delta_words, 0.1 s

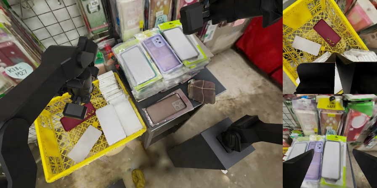R 157 266 392, -36 63 68, 88 -1 47, 86. L -212 477 224, -29 95 7, 13 -3 99, 0. Camera 752, 0 89 45, 100 0 0

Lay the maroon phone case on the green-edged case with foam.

R right 0 tipaway 0 L left 31 down 57 near 6 tipnear 2 ccw 17 tipleft 2
